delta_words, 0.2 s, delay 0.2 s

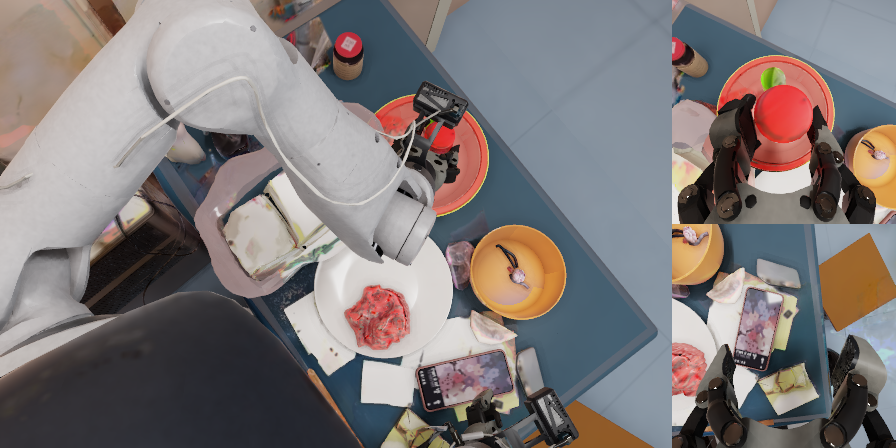R 257 875 -117, 51 82 26, 46 0 -89, 102. L 158 812 310, 38 64 67, 88 -3 -48, 50. Camera 1032, 0 98 22, 100 0 0

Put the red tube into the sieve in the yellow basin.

R open 1 L right 21 down 59 tipaway 1 ccw 8 tipleft 1 close 42
